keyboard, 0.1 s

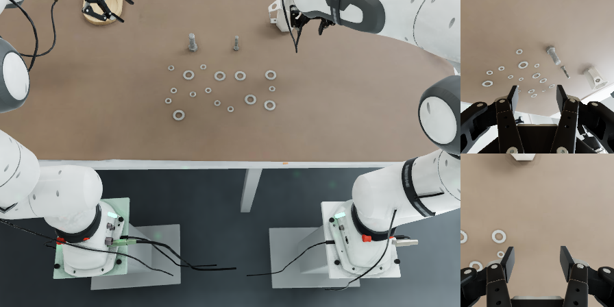R 240 821 708, 2 100 4, 100 -2 5, 58. L -279 783 741, 64 77 -6, 47 -32 82, 54. Camera 985, 1 93 37, 100 -2 0

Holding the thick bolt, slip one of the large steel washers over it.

R> a10 f10 s4 L> d5 f7 k1 q2 l1
